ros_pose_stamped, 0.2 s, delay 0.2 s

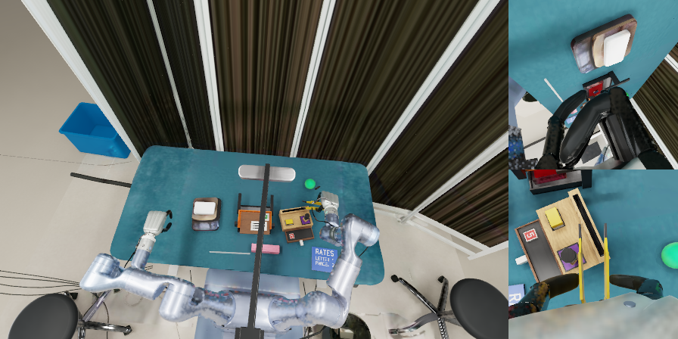R 492 -285 164, 11 44 -89, 98 -18 3, 33, tips -10 93 119, -24 122 145, -25 78 85, -39 80 71, -56 81 63. L 342 413 181, 34 -61 -71, 90 1 43, 18, tips 29 95 116, 54 115 139, 40 78 77, 54 79 64, 69 81 54. Camera -84 1 1346, 54 3 -84, 8 -100 2
right_pose: {position: {x: 0.4923, y: -0.2852, z: 0.1636}, orientation: {x: -0.743, y: -0.626, z: -0.191, w: 0.137}}
right_gripper: {position: 0.0334}
right_thumb: {thumb_x: -0.0101, thumb_y: 0.0931, thumb_z: 0.1195}
right_index: {index_x: -0.0240, index_y: 0.1220, index_z: 0.1450}
right_middle: {middle_x: -0.0245, middle_y: 0.0779, middle_z: 0.0847}
right_ring: {ring_x: -0.0389, ring_y: 0.0797, ring_z: 0.0707}
right_little: {little_x: -0.0564, little_y: 0.0807, little_z: 0.0631}
left_pose: {position: {x: 0.3417, y: 0.4128, z: 0.1811}, orientation: {x: 0.701, y: 0.604, z: -0.077, w: 0.371}}
left_gripper: {position: 0.0178}
left_thumb: {thumb_x: 0.0290, thumb_y: 0.0952, thumb_z: 0.1164}
left_index: {index_x: 0.0537, index_y: 0.1152, index_z: 0.1390}
left_middle: {middle_x: 0.0399, middle_y: 0.0782, middle_z: 0.0770}
left_ring: {ring_x: 0.0540, ring_y: 0.0789, ring_z: 0.0644}
left_little: {little_x: 0.0692, little_y: 0.0811, little_z: 0.0538}

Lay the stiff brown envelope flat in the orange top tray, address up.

right_pose: {position: {x: 0.5086, y: -0.3677, z: 0.1310}, orientation: {x: -0.751, y: -0.586, z: -0.244, w: 0.181}}
right_gripper: {position: 0.0321}
right_thumb: {thumb_x: -0.0099, thumb_y: 0.0933, thumb_z: 0.1190}
right_index: {index_x: -0.0240, index_y: 0.1217, index_z: 0.1449}
left_pose: {position: {x: 0.3418, y: 0.4128, z: 0.1812}, orientation: {x: 0.701, y: 0.604, z: -0.077, w: 0.371}}
left_gripper: {position: 0.0240}
left_thumb: {thumb_x: 0.0285, thumb_y: 0.0956, thumb_z: 0.1155}
left_index: {index_x: 0.0537, index_y: 0.1148, index_z: 0.1389}
